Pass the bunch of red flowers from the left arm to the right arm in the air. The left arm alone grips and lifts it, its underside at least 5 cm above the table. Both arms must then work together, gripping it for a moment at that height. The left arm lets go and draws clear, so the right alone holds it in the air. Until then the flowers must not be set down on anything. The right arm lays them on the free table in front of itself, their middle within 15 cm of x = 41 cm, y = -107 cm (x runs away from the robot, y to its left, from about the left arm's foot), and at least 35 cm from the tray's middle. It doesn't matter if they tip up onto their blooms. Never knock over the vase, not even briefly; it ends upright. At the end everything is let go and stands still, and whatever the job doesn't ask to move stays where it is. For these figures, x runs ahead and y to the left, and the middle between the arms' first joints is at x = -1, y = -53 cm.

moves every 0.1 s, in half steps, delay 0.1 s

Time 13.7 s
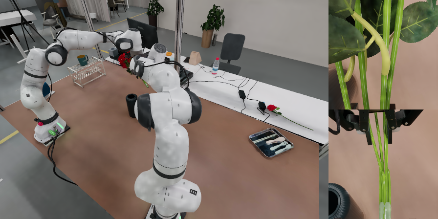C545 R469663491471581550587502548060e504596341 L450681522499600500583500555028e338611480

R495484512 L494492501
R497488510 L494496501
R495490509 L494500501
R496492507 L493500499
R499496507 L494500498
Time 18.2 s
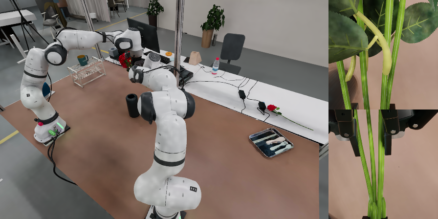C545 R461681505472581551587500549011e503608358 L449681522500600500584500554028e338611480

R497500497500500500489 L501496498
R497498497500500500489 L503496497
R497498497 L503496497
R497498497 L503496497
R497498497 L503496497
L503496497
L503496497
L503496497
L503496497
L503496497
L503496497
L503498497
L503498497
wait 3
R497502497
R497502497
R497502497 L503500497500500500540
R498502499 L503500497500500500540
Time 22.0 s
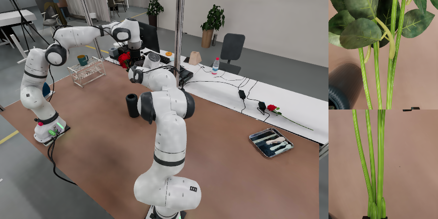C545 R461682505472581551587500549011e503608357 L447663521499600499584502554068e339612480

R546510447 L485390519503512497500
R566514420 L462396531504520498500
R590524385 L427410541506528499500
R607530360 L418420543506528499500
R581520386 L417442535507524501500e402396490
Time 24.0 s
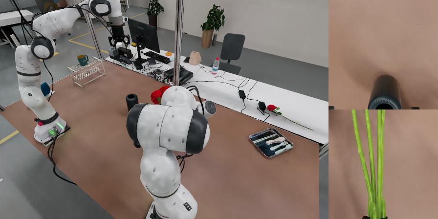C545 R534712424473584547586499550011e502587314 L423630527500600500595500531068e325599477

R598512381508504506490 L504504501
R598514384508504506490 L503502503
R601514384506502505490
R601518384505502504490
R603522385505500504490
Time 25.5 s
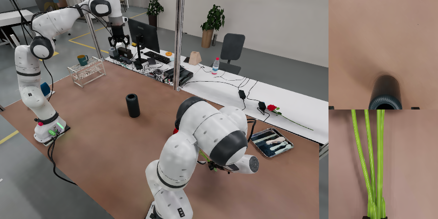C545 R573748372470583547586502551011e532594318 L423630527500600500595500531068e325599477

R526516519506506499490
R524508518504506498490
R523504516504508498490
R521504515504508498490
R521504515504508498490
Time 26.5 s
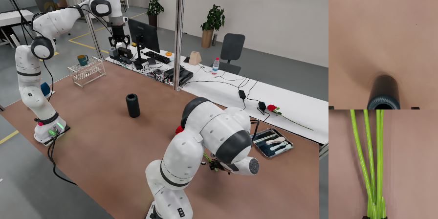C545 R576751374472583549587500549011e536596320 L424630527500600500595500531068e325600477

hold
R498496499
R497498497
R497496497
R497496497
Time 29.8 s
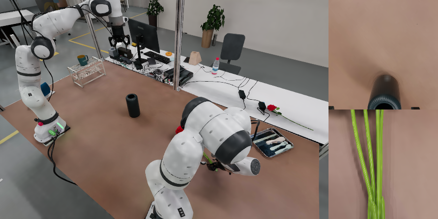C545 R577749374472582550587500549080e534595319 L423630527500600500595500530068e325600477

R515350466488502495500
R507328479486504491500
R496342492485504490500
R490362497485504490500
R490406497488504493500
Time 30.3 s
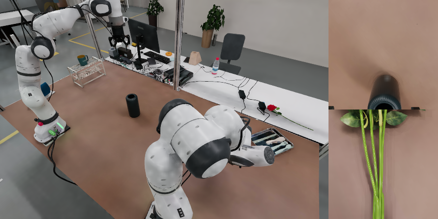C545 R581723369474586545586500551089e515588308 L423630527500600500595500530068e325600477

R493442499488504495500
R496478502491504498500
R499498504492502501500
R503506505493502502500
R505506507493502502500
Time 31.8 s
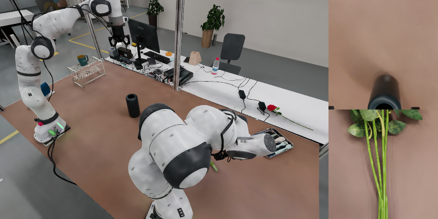C545 R580713368477588541587500549088e504587302 L423630527500600500595500531068e325600477

hold
hold
hold
hold
hold
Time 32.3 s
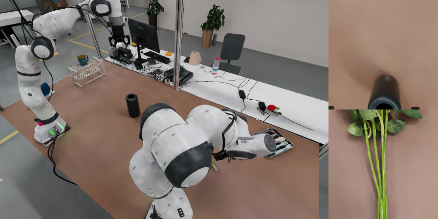C545 R580713368477588541587500549088e505587303 L423630527500600500595500531068e325600477

hold
hold
hold
hold
hold
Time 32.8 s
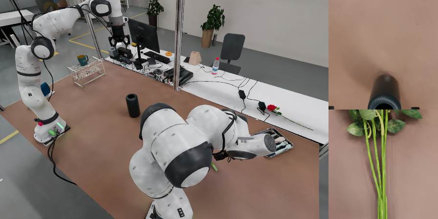C545 R580713368477588541587500549088e505587303 L423630527500600500595500531068e325600477

hold
hold
hold
hold
hold
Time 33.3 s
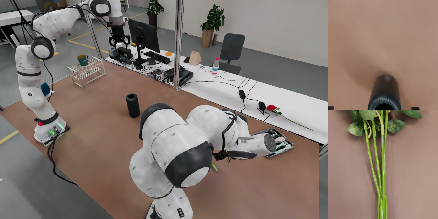C545 R580713368477588541587500549088e505587303 L423630527500600500595500531068e325600477

done
